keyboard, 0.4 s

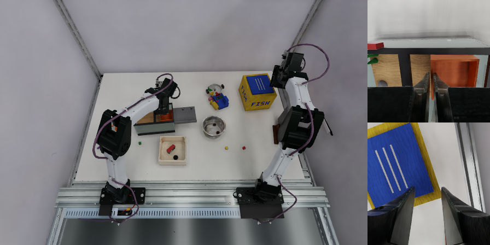R 451 785 688, 16 70 70, 97 1 -23, 37. L -136 868 577, -17 85 50, 99 14 9, 3. Camera 966, -2 86 51, 100 2 0

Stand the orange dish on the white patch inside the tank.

L> a3 f5 s4 l1 x3
